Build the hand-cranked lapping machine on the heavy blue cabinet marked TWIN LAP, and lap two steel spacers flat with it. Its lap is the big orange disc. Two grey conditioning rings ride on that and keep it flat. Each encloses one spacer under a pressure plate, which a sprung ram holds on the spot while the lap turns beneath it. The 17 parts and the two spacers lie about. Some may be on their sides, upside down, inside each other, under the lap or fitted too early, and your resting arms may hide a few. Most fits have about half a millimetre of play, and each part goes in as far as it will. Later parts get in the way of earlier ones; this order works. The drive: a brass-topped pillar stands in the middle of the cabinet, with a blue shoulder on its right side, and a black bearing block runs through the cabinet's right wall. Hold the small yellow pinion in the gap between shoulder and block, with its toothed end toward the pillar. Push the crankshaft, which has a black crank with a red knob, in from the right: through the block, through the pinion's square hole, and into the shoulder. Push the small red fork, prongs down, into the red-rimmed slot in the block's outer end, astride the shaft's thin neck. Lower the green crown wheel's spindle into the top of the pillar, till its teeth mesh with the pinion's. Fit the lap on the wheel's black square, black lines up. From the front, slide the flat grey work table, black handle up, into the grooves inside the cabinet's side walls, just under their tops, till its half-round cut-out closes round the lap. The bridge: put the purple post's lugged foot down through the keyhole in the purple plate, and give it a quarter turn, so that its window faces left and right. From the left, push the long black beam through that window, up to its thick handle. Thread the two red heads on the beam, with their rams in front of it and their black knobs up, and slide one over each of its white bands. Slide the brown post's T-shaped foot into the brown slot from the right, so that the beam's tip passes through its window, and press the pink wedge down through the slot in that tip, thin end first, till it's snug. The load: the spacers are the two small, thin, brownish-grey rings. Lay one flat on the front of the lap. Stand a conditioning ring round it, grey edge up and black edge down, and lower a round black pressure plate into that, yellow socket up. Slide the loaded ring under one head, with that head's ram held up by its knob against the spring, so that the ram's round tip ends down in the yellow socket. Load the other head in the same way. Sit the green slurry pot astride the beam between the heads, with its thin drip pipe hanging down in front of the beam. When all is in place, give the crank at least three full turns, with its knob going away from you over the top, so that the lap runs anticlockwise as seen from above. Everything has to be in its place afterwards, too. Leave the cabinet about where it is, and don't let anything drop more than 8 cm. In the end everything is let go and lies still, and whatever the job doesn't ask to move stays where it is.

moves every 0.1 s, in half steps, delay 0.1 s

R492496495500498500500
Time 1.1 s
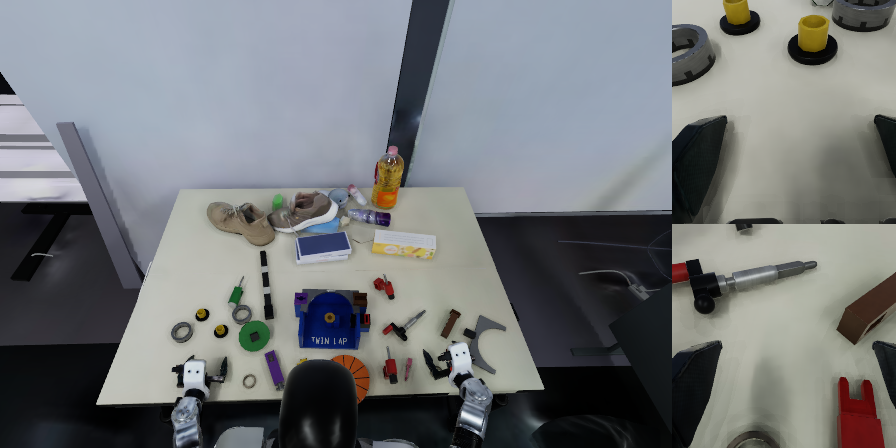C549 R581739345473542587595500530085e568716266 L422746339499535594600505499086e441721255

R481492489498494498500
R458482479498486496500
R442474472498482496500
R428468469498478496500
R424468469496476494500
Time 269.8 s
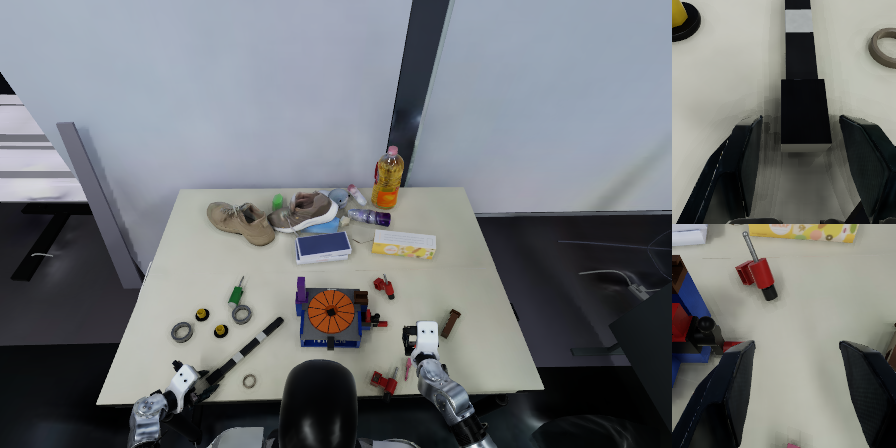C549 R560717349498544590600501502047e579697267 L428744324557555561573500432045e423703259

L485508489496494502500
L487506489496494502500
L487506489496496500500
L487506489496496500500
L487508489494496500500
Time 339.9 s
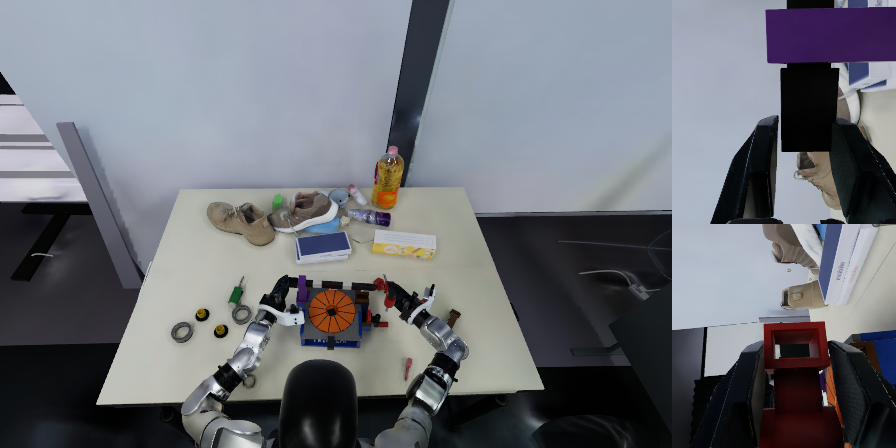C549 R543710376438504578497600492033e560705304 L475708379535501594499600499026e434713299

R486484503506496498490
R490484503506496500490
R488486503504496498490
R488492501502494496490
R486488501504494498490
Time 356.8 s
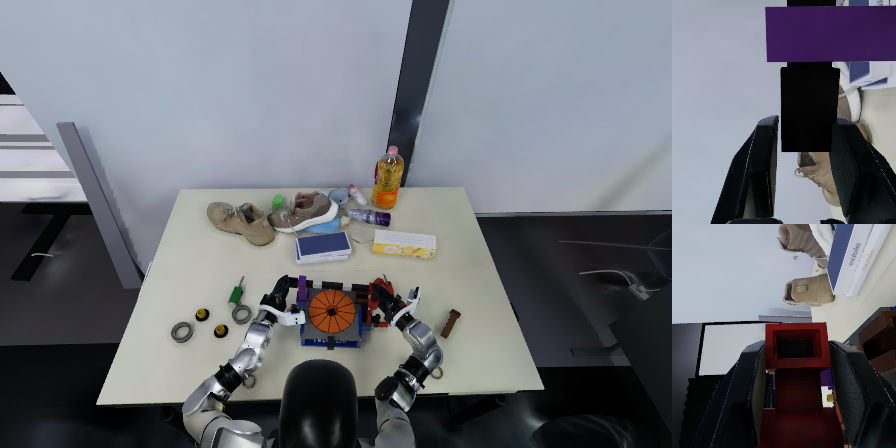C549 R532708373439502579499600497033e543714305 L475708379534501594499600499026e435713299

R480486501502492496490
R478486502502492496490
R478488502504492496490
R478488502504492496490
R478488502504492496490
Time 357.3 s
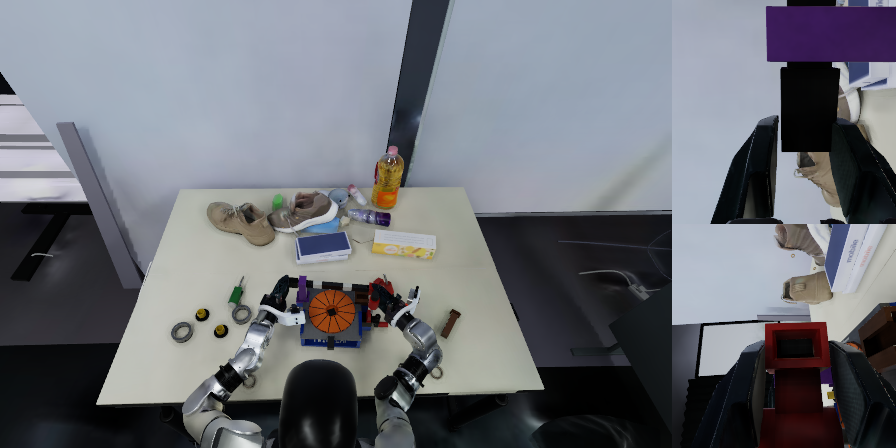C549 R532707373439503579499600495033e543714305 L475708379534501594499600499026e435713299

R478488502504494496490
R478488502504494494490
R478488502504494494490
R478488502504492494490
R478488502504492496490
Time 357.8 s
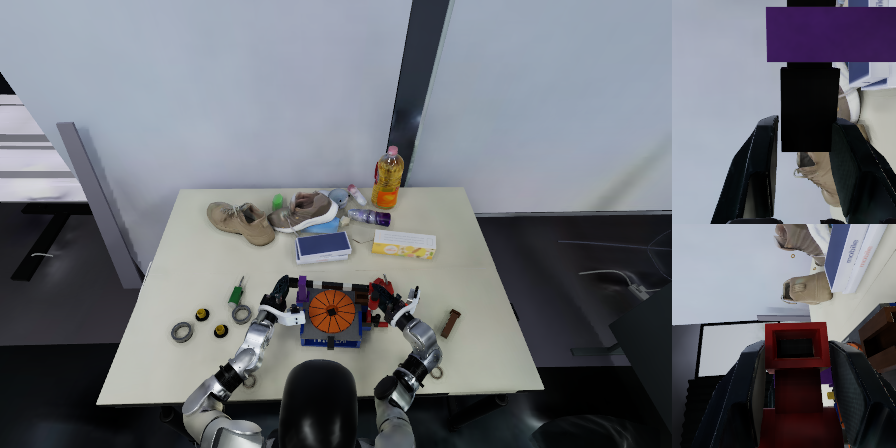C549 R532707373439503579499600495033e542714305 L475708379534501594499600499026e435713299

R478488502504492496490
R478488502504494496490
R478488502504494496490
R478488502504494496490
R478488502504492496490
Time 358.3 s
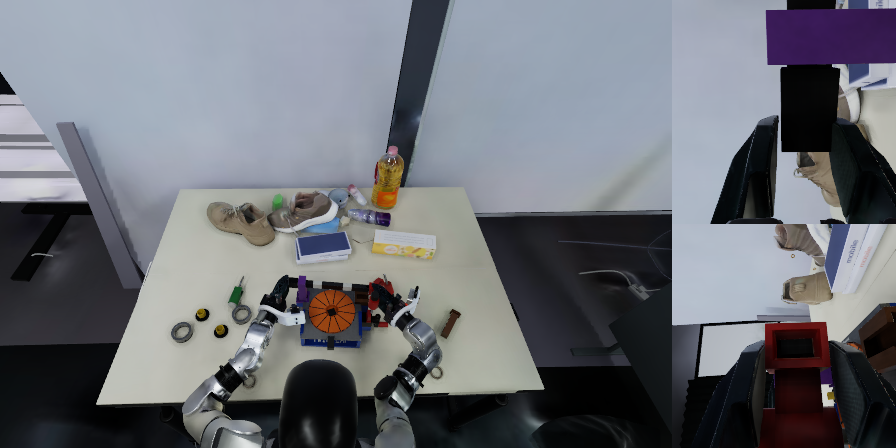C549 R532707373439503579499600495033e542714305 L475708379534501594499600499026e435713299

R478488502504492496490
R478488502504492496490
R478488502506492496490
R478488502508494495490
R478488502510494495490
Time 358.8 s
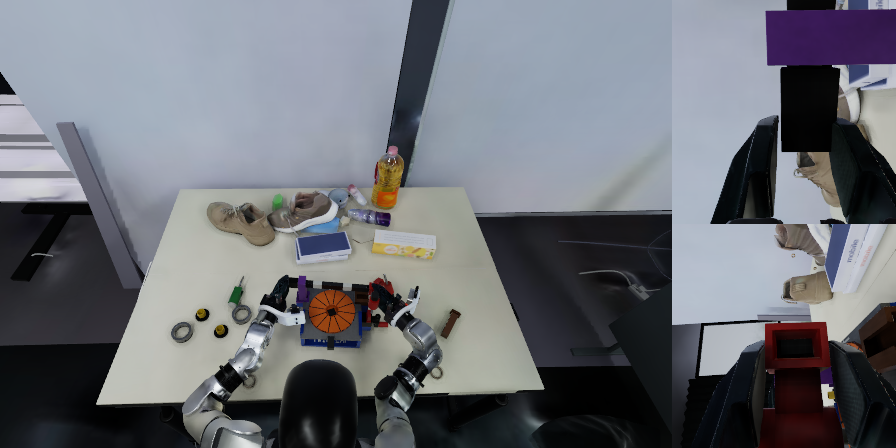C549 R532707373439503579499600495033e543714305 L475708379534501594499600499026e435713299

R480488501510494493490
R480488499508492493490
R480490499506492494490
R480488501506494496490
R480488501506494496490
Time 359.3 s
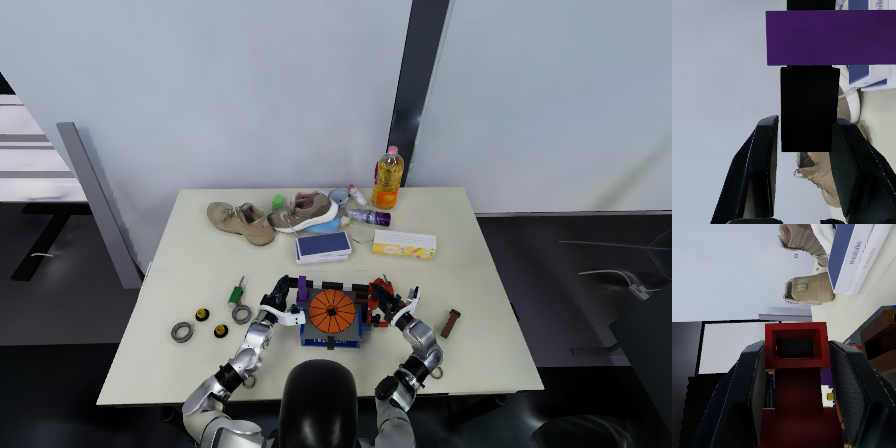C549 R532707373439501579499600498033e543714305 L475708379534501594499600499026e435713299

R480488501504494496490
R480488499504492496490
R480488499504494496490
R480488499506492496490
R480488501506494496490
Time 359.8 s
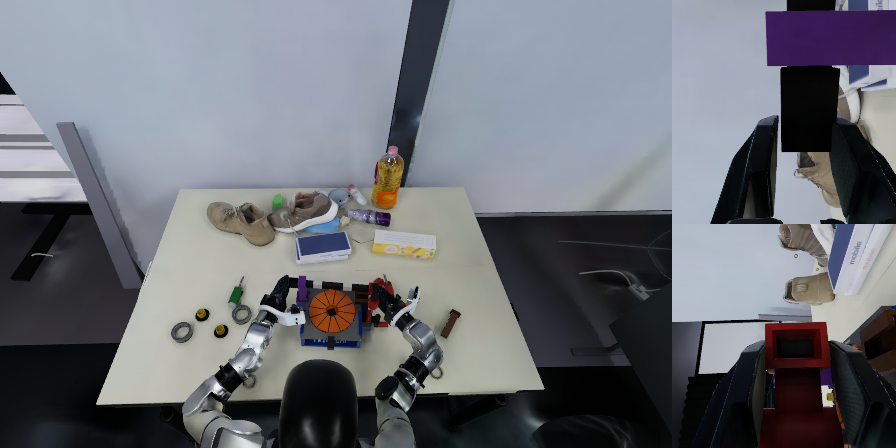C549 R532707373439501579500600498033e543714305 L475708379534501594499600499026e435713299

R480488501504492496490
R478488502504494496490
R478490500504492496490
R478488500504494496490
R480488499504492496490
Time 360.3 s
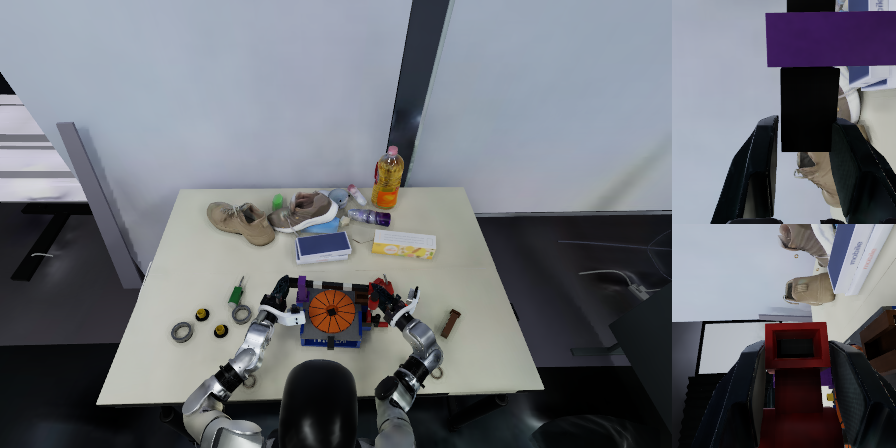C549 R532707373439501579499600498033e543714305 L475708379534501594499600499026e435713299

R480488501504494496490
R480488501506492496490
R478488502506494496490
R478490500504492496490
R480488501504494496490
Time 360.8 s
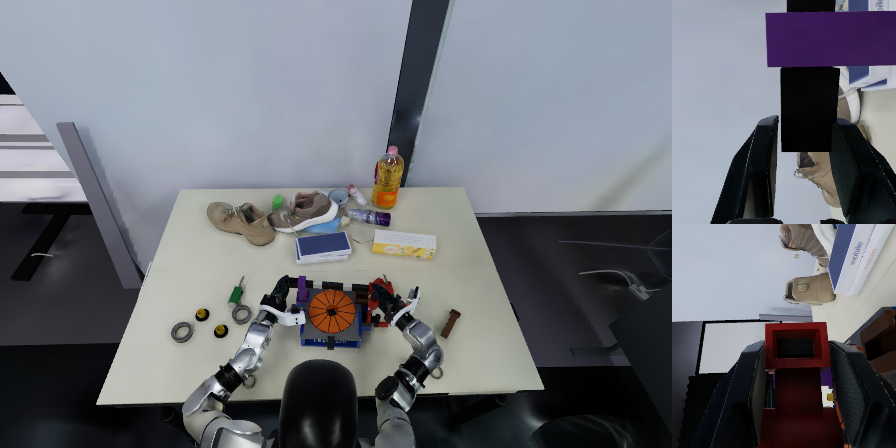C549 R532707373439501579499600498033e543714305 L475708379534501594499600499026e435713299

R480488499504494496490
R480488501504494496490
R478488500504492496490
R476488500504492496490
R474488500504492496490
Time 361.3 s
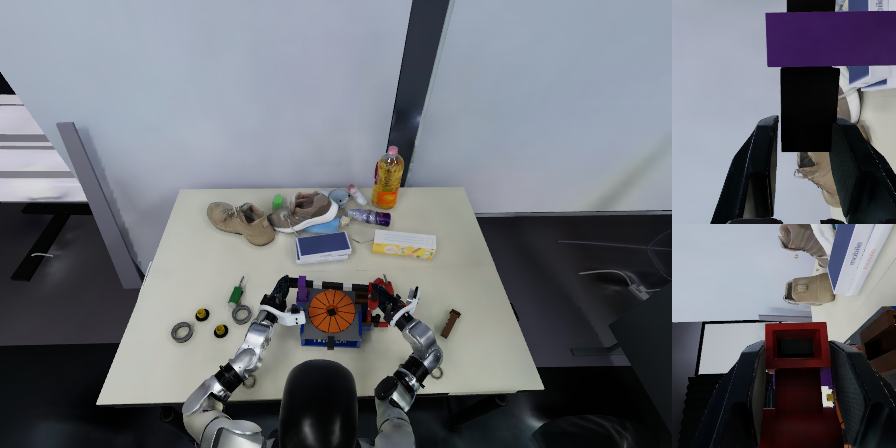C549 R532707373439501579499600498033e543714305 L475708379534501594499600499026e435713299

R472488500504494496490
R472488500506492496520
R474488500506492496520
R478488502504494496517
R478492500504492494500
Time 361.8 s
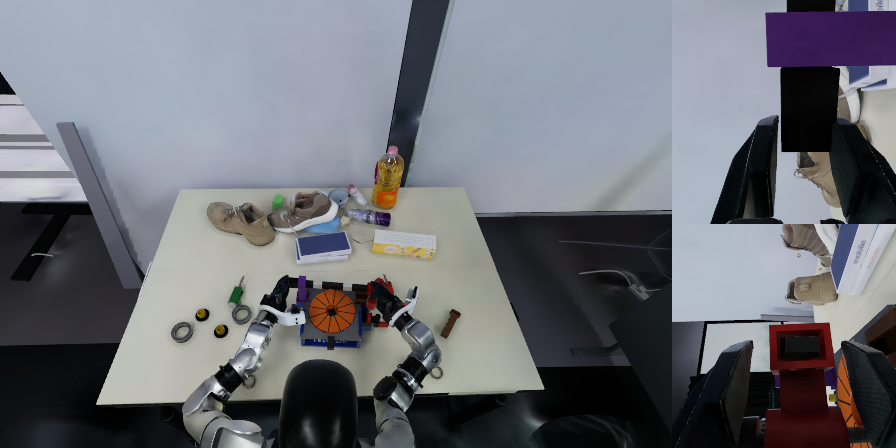C549 R531707373439500579499600499050e542714305 L475708379534501594499600499026e435713299

R478490500504492494500
R480488499504492496500
R476490500504492496500
R476488500504492496500
R476488500506492496500
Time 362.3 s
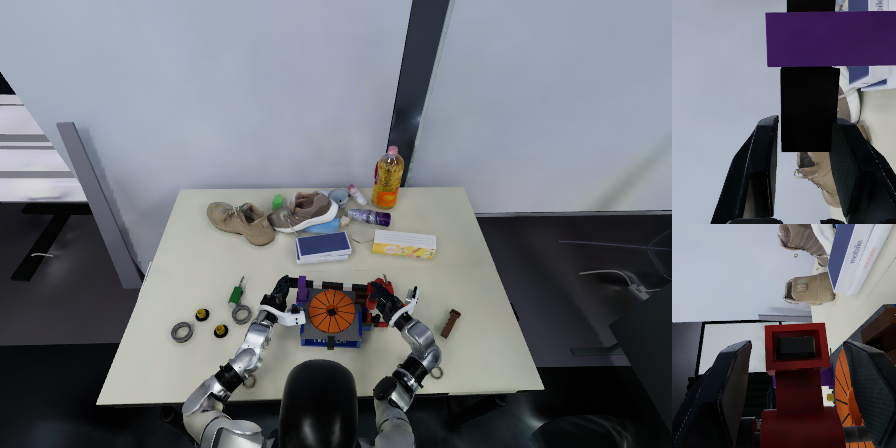C549 R531708373439501579499600498051e542714305 L475708379534501594499600499026e435713299

R478488500506492496500
R478488500506492496500
R490490503504494494500
R503490508505494492500
R527490514509496487500
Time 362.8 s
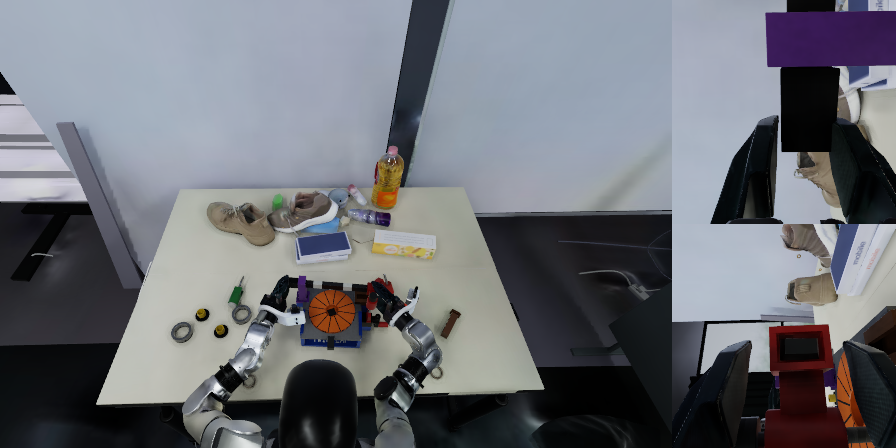C549 R533707373440500580499600499051e544714305 L475708379534501594499600499026e435713299

R543490519513496483500
R527496514509494485500
R521500513509492483494
R533498514515494481494
R541498515513498479500
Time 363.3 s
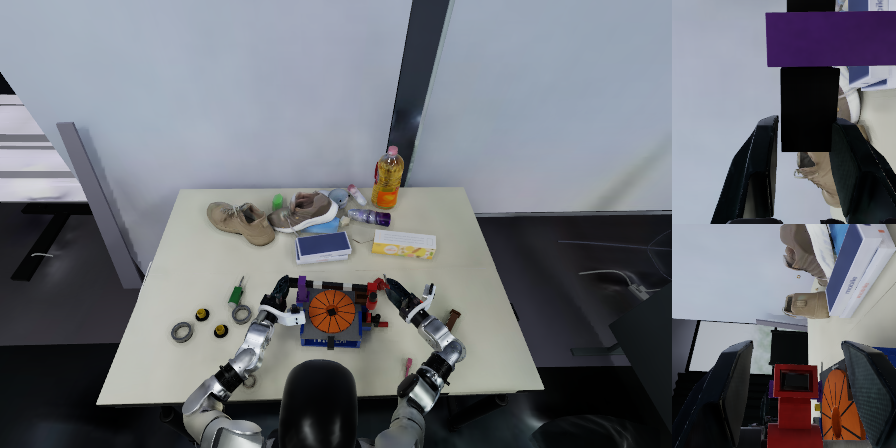C549 R543706376440499580506600506049e555708305 L475708379534501594499600499026e435713299

R529504510516496473487
R527506506520496469487
R526504500525496460478
R516506495525492458485
R497502488525486456481
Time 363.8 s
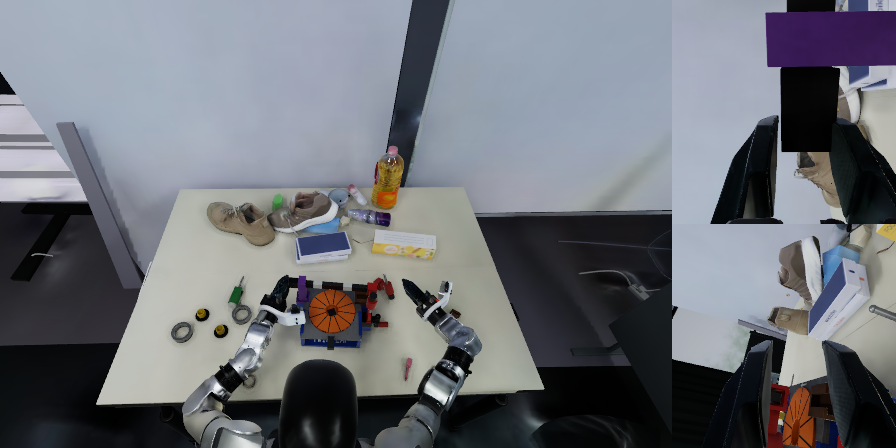C549 R554706377441498581526594521024e564697304 L475708379534501594499600499026e435713299

R491498485523484456488
R460494479521480458491
R442492474519478461500
R446488480514482473500
R449478486513486483496
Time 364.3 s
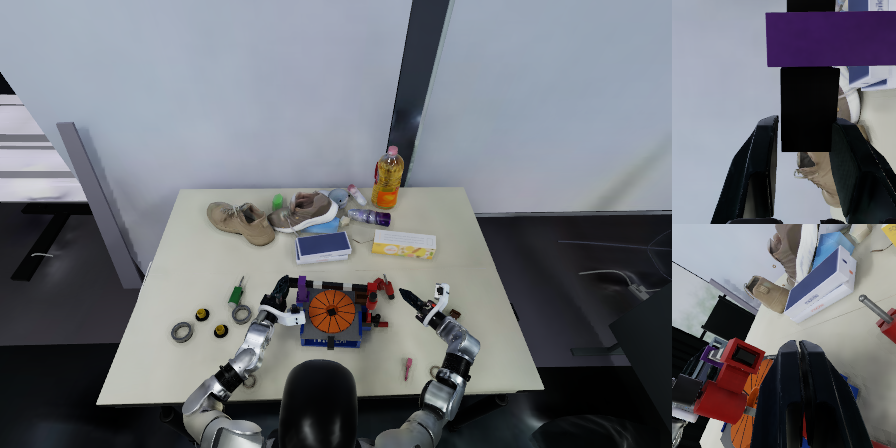C549 R551709373433506574548580537001e565702300 L475708379534501594499600499026e435713299

R453484487509488489500
R453488485507488489500
R461488487505490492500
R465488490506490494500
R472490494504492496500
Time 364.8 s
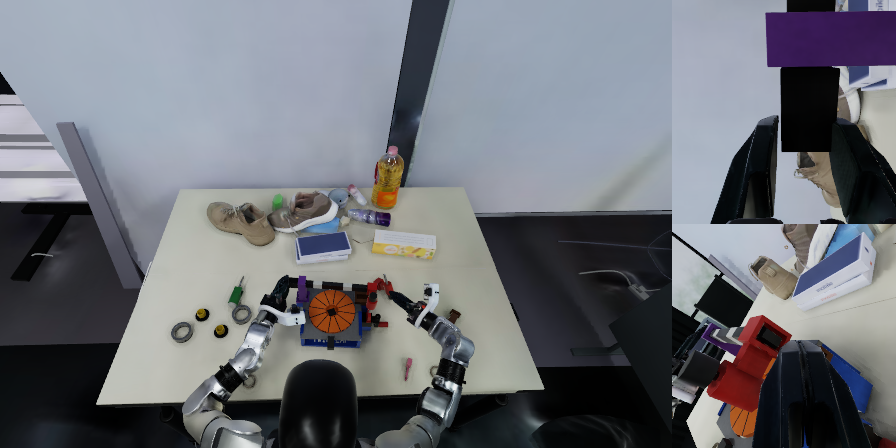C549 R544707370430509571552573543000e564706298 L475708379534501594499600499026e435713299

R475492494502492496500
R473496492502492496500
R473496492502494496500
R471494492504494496500
R475490494504494498500
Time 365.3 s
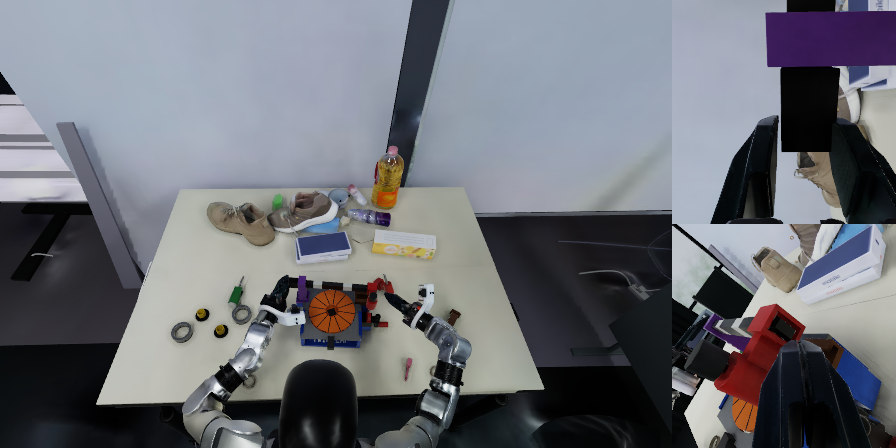C549 R541708368428510569553572545000e564707298 L475708379534501594499600499026e435713299

R482492497502494498500
R488494499
R488496499
R488494499
R488494499
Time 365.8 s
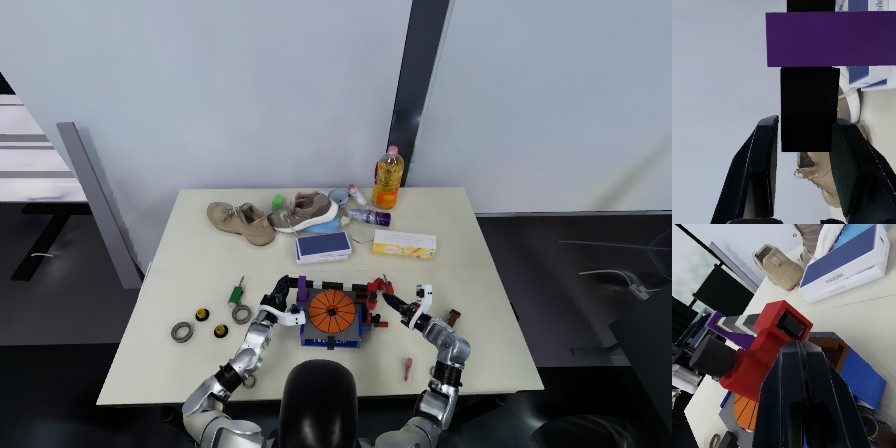C549 R540707368428510569554571546000e563708297 L475708379534501594499600499026e435713299

R488494499
R488492501
R488492501
R488494501
R488494499
R488492499
R488492499
R488492501
R484494499
R478496500
R464496499
R454498497
R446498498
R444494500
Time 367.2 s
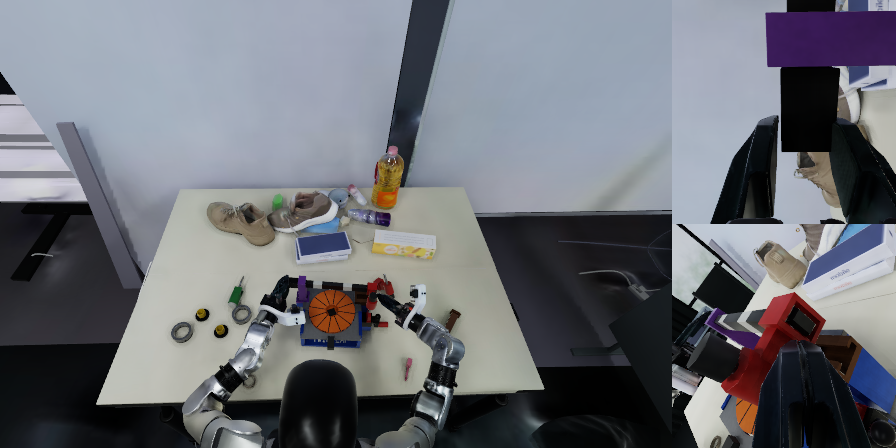C549 R535708368428511568554571545000e561710298 L475708379534501594499600499026e435713299

R442492500
R440492498
R438490498504494498500
R436492499504494498500
R434492499504494498500
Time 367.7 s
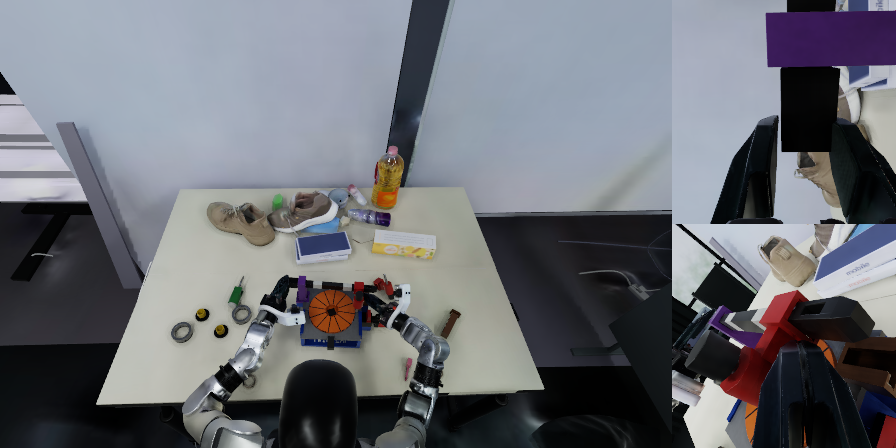C549 R525708369428511569554571545000e554715299 L475708379534501594499600499026e435713299

R432490499504494498500
R430490497504494498500
R430490497504492498500
R430488497504492500500e473504508
R430488499504492498500
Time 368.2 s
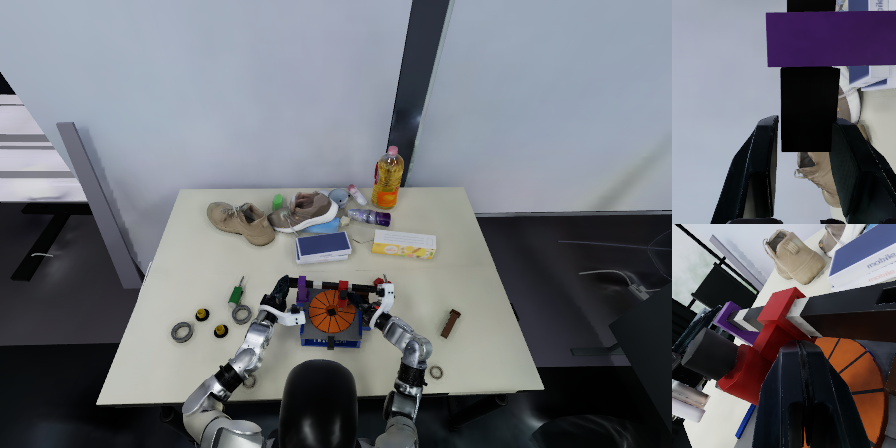C549 R515709369429511569554571545000e547718300 L475708379534501594499600499026e435713299

R428486497504492500500
R430490497504492498500
R443488494506492498500
R452488495506494496500
R456488495504494496500
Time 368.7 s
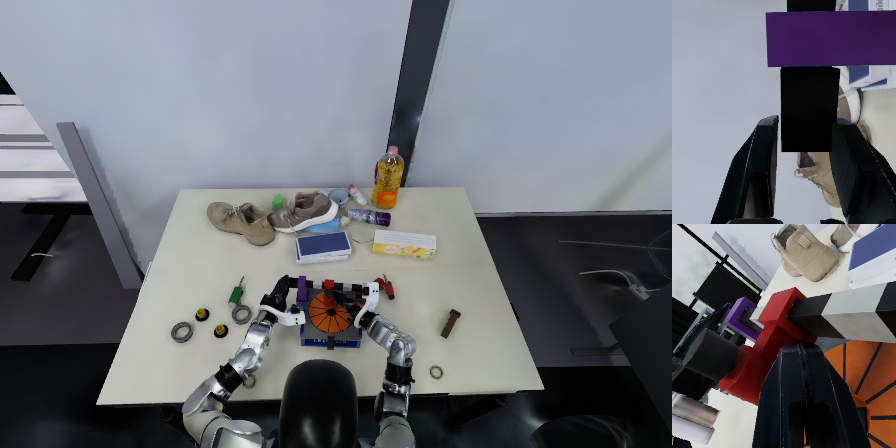C549 R505709370428510569554571545000e542719301 L475708379534501594499600499026e435713299

R458490497504494498500
R460490495504492498500
R462490495506492498500
R460490495504492496500
R460490495504492496500
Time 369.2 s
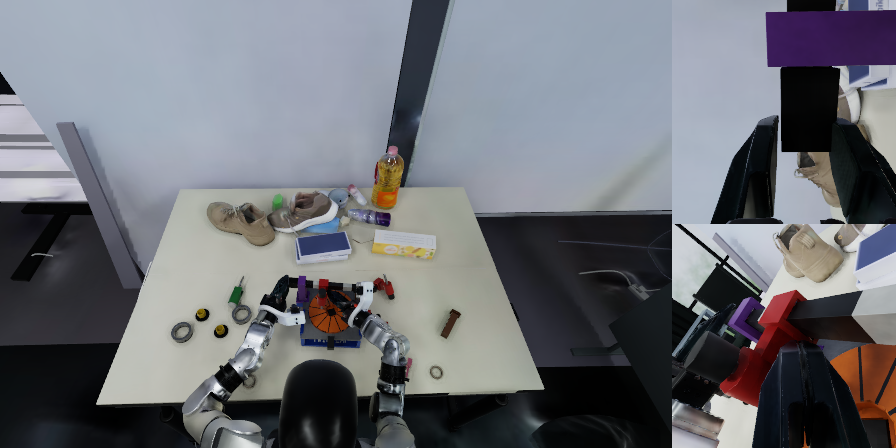C549 R501708370429510570554571545000e539719301 L475708379534501594499600499026e435713299

R462490495504492498500
R470492494504494498500
R473492492504494498500
R475492492504492498500
R475490492504492498500
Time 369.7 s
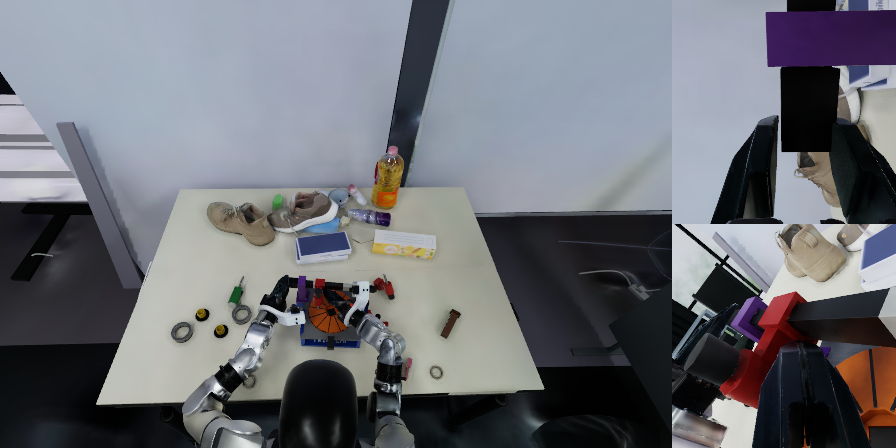C549 R499708370429510570554571545000e538719301 L475708379534501594499600499026e435713299

R475492492504492498500
R475492492504492498500
R477492492504492498500
R477492492504492498500
R477492492504492498500
R477492492504494498500
R475492492504492496500
R481492493504494498500
R484494495502494498500
R486494495
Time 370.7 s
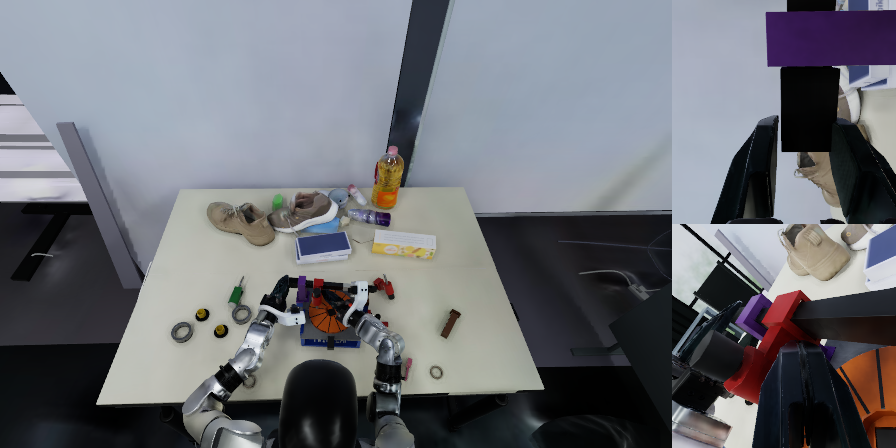C549 R498708370428510569554571546000e537719301 L475708379534501594499600499026e435713299

R486494495
R484494495
R484494495
R484494495
R486492495
R486492495
R488494495
R488496495
R488496497
R490494497
R490496497
R490494497
R490494497
R490496497
R490496497
R490496497
R490494497
R490496497
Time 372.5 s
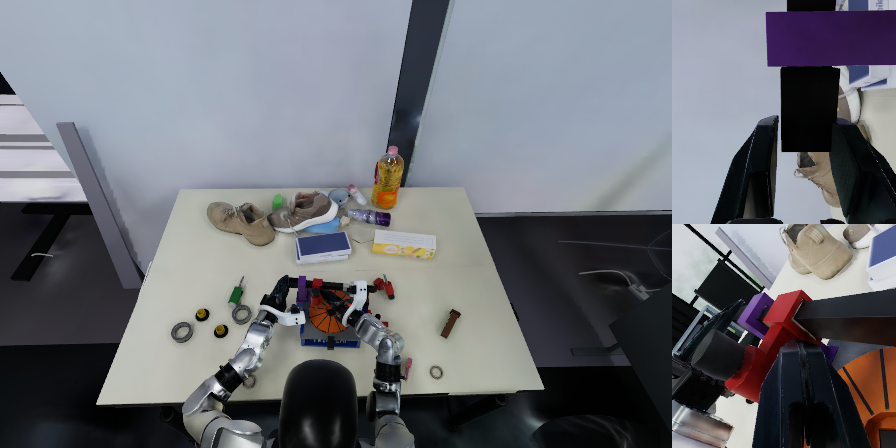C549 R497708370427510568554571547000e537718301 L475708379534501594499600499026e435713299

R492496497
R494496496
R494496496
R494496496
R494496496
R494496496
R494496498
R494498498
R496498498
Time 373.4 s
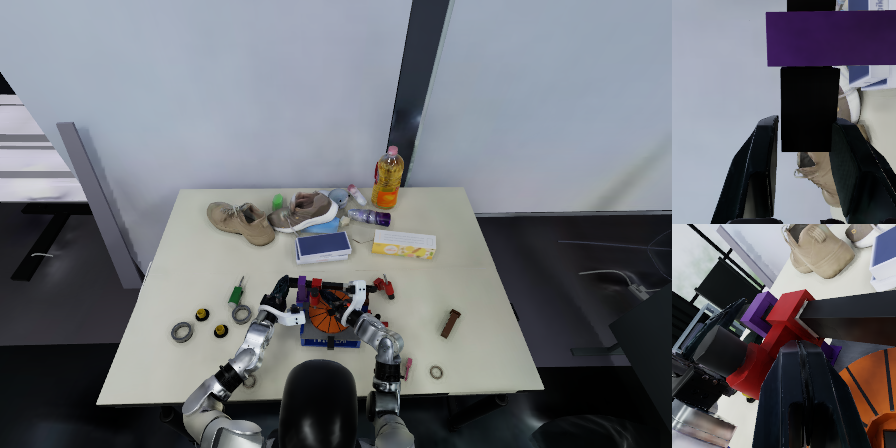C549 R497707370427510568554570547000e537718301 L475708379534501594499600499026e435713299

R496498498
hold
R504498494
R509496487
R522494474
R534494466
R534494469
R528494478
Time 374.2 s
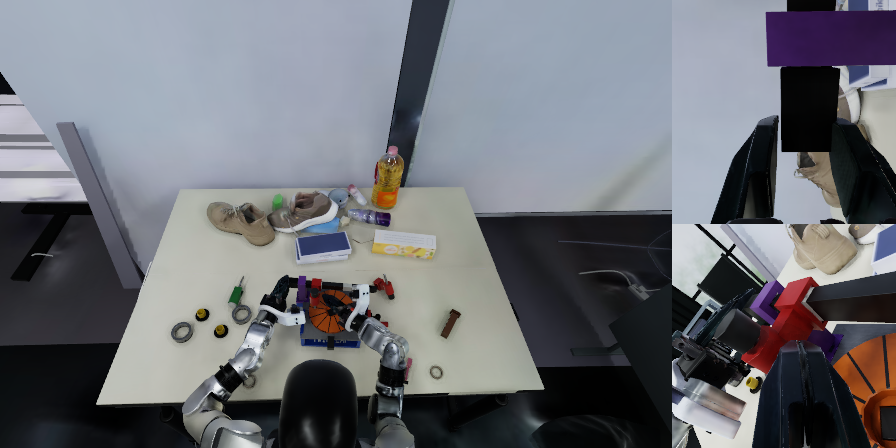C549 R500706365426510566553570548000e539720300 L475708379534501594499600499026e435713299

R529496484 L500500500500498500490
R533498488
R554504492500502500514 L500500500500496502490
R568510495500502500508e563496481 L500498498502494502490
R582520502500504494511e575490477 L500500498502494502490
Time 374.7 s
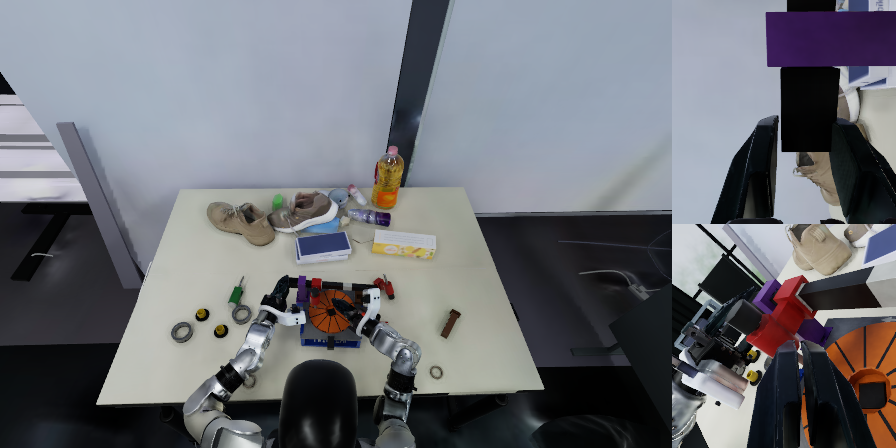C549 R507705362426510567554569549006e543720298 L475708379533501594500600499026e435713299

R581522508499506492505
R557518508500504494500
R557528518503508486510
R560534522504510476510
R566538525507516463512
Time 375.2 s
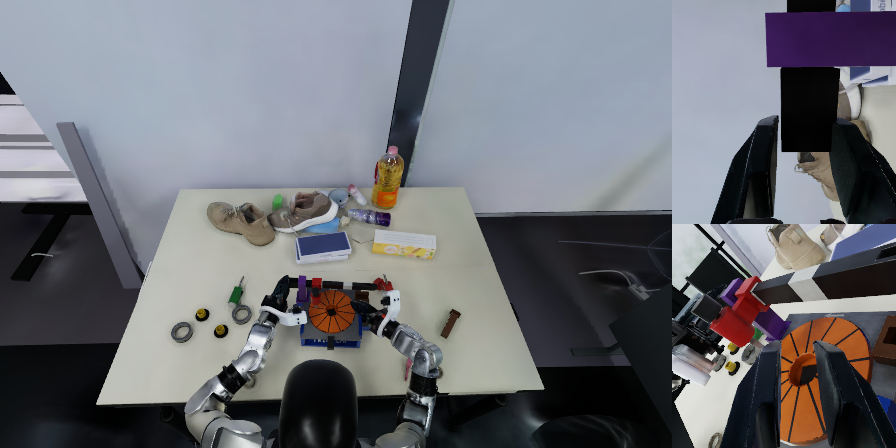C549 R520709363428515568560563550019e555717295 L475708379531501595499600500026e436714299

R558532522507516461507
R554530522509518459510
R554526522509516459507
R554526522511516457509
R556528522511518457506
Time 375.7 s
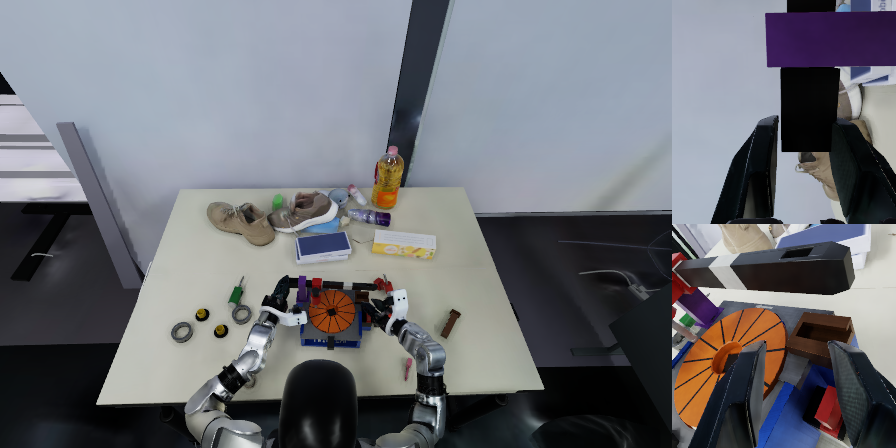C549 R530716367440530574578541547035e560714294 L475708379531500595499600500026e436714299

R556528524511518457508
R558530528511518457506
R560534532511518455506
R563538536511518455500
R561538538511518457500
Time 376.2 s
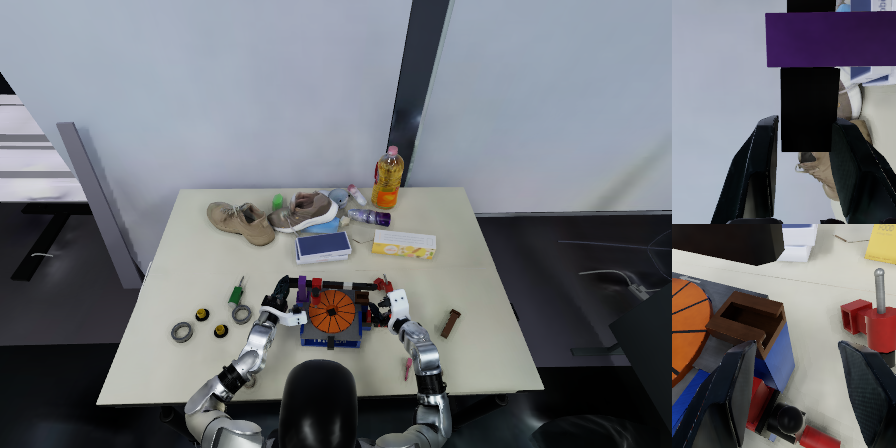C549 R537723372456539580589514542046e563713293 L475708379531500595499600500026e436714299

R565544541509522459500
R500500500500500500500
R500500500500500500500
R489496487495496508500
R506498498
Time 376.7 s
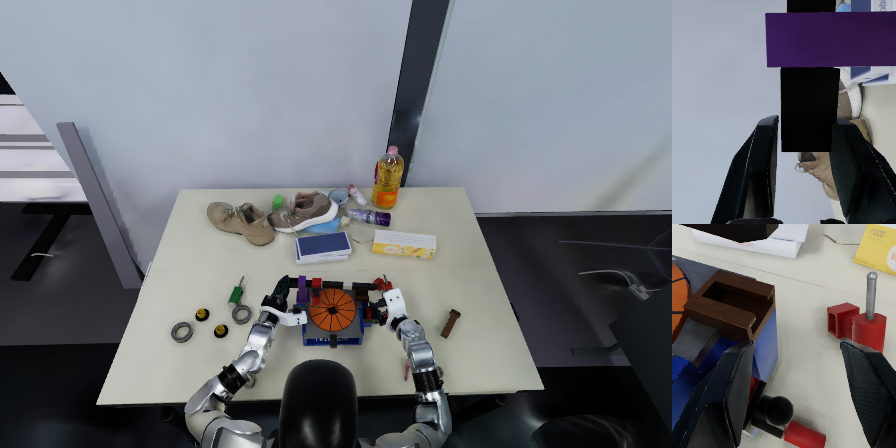C549 R538726374460541582590501544048e562713294 L475708379531500595499600500026e436714299

R514498501
R514496503
R516496503
R516496503
R518492501502506500500
R522490496502506500500
R527486488502506500500
R535482483502508500500
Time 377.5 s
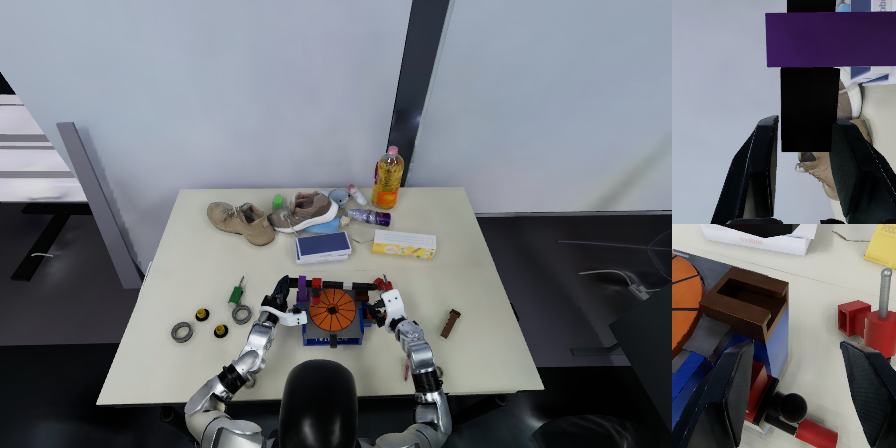C549 R537726373458542580589503545048e563713293 L475708379531500595499600500026e436714299

R542476471504510500500
R545474461506514500500
R544478447510520499500
R540482437512524501500
R527490432514528501494
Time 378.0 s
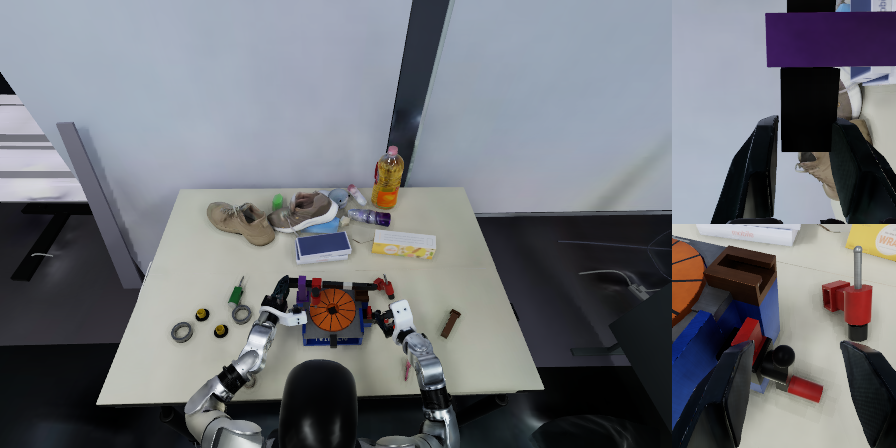C549 R543725364464541583592503539048e565715284 L475708379531500595499600500026e436714299

R519498428516532501494
R515496451512524499500
R509500455514524497493
R504512450514528495493
R503520454510526497500
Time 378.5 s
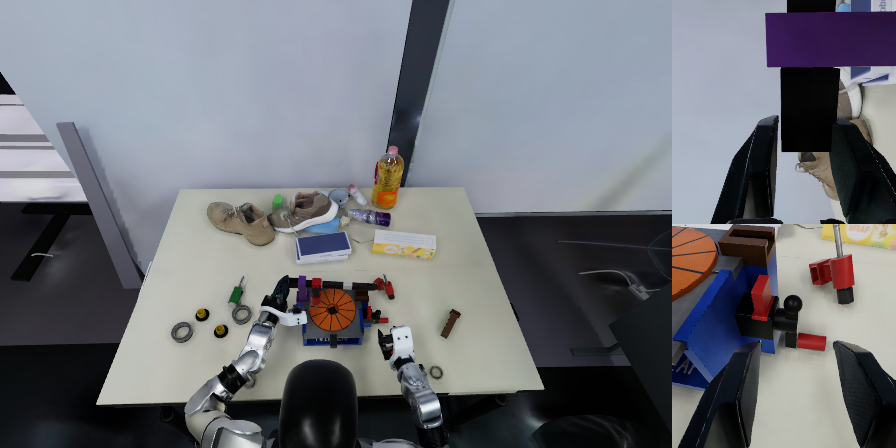C549 R542727350477535591597503523038e560722269 L475708379531500595499600500026e436714299

R491510463510522495500
R481516463508522495500
R467524464504520496495
R464516478504516494495
R473512488502512494500
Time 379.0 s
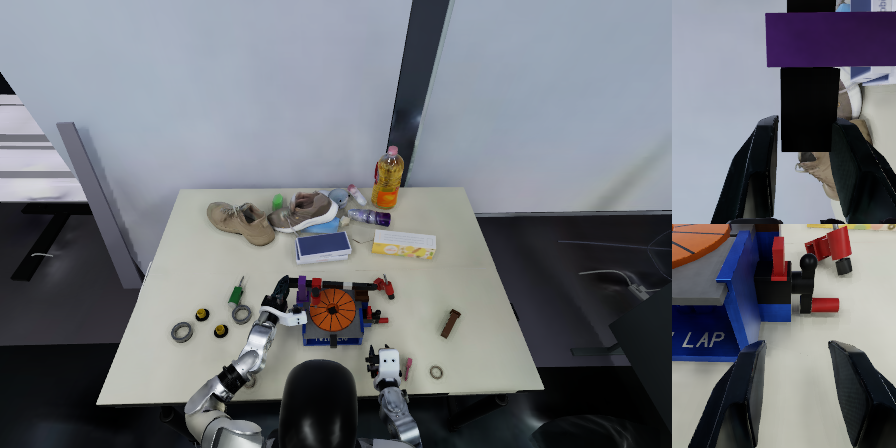C549 R537731342490531595599503509034e552725257 L475708379531500595499600500026e436714299

R477516492500508494500
R483516493498508496500
R486516495498508496500
R490514497498506496500e498502502
R498512496498504496500e506498502
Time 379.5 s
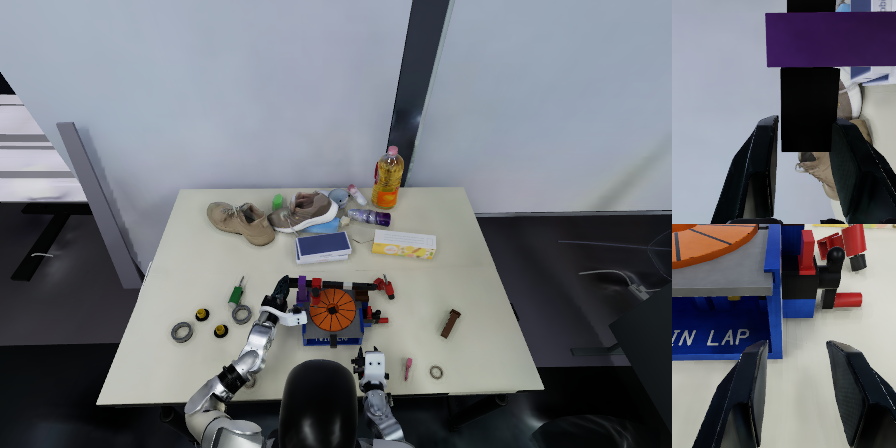C549 R530733341495530595600502505032e547727257 L475708379531500595499600500026e436714299

R500512500
R496512500
R496512502498506498500
R500512504498506498500
R506510504498504496500
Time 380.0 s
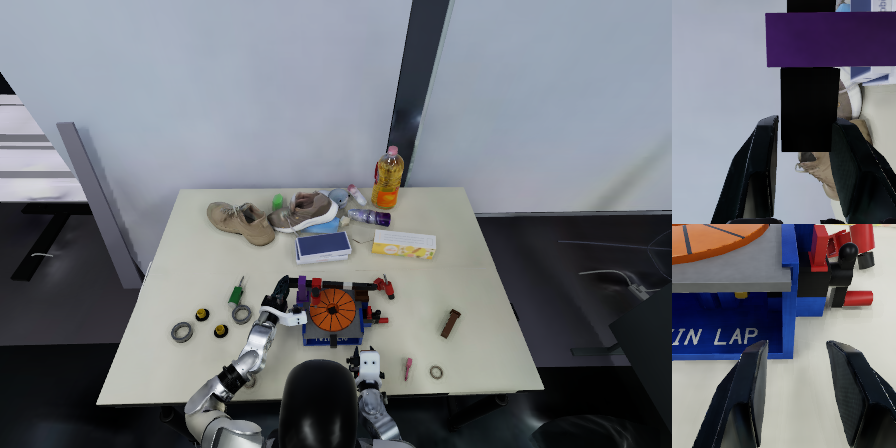C549 R528734342495530595600501504032e547727258 L475708379531500595499600500026e436714299

R510510501
R510508499
R512508497
R512506497
R512506495
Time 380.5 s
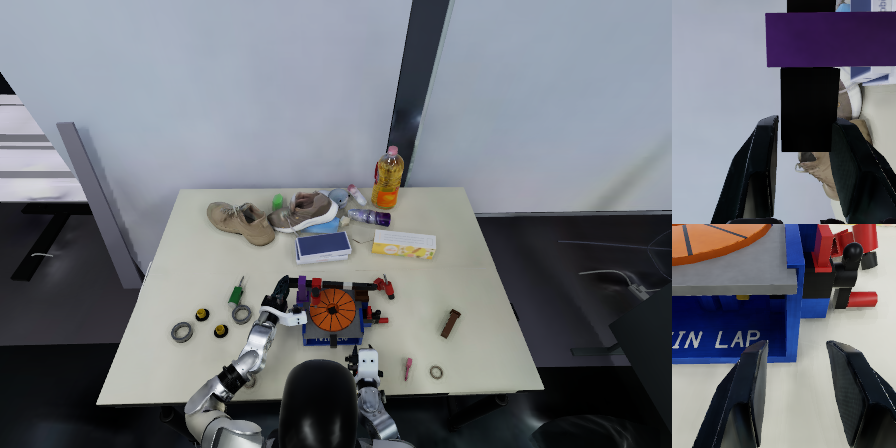C549 R527734343496530595600501504032e546728260 L475708379531500595499600500026e436714299

R512506495
R512506495
R512506495
R512506495
R512506495
R512506495
R512506497
R512506495
R510504497
R510504497
R510504497
R508504497
R508504497
R508504497
R508504497
R508504497
R508504497
R506504498
R504504498
hold
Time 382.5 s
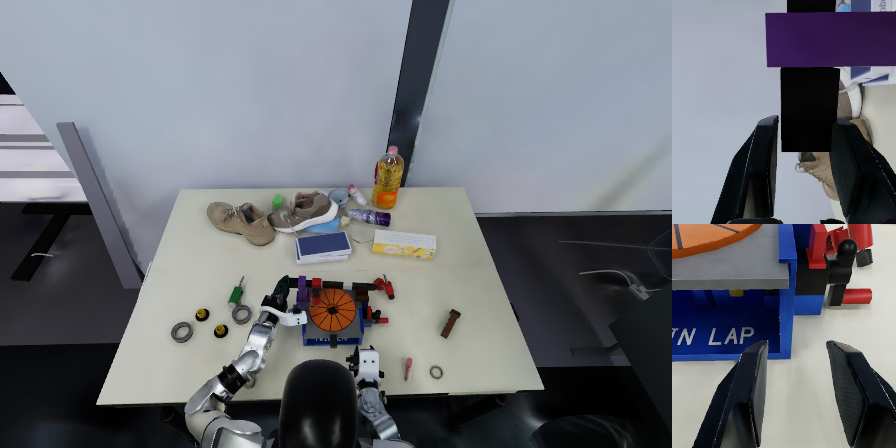C549 R528735343497531595600500503032e546728259 L475708379531500595499600500026e436714299

hold
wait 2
R500504504
R499506508
R495512518
R492512529502498500500
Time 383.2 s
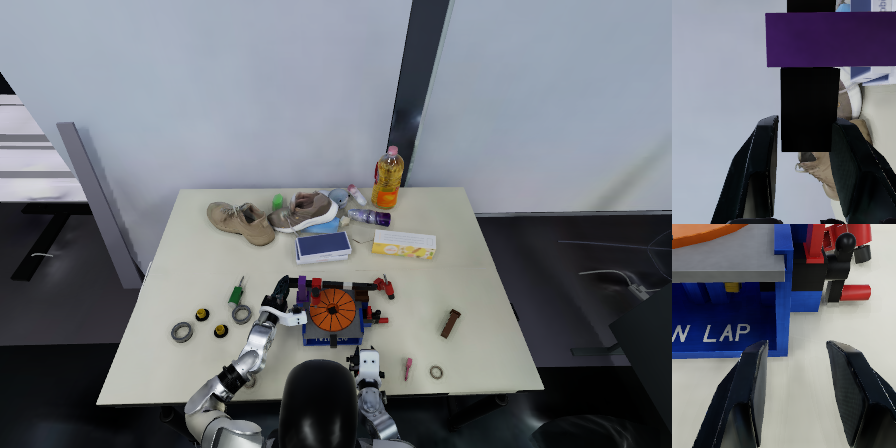C549 R528736344498532595600499502032e546728260 L475708379531500595499600500026e436714299

R490516533
R492516533
R494510523
R495506520
R497502520
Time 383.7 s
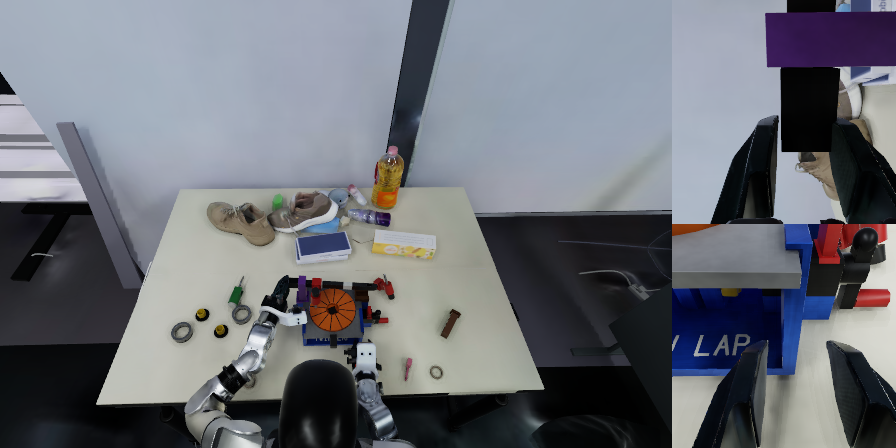C549 R527740349498531595600499503032e545729264 L475708379531500595499600500026e436714299

R497500518
R501500514
R499500512
R499496510
R498496506
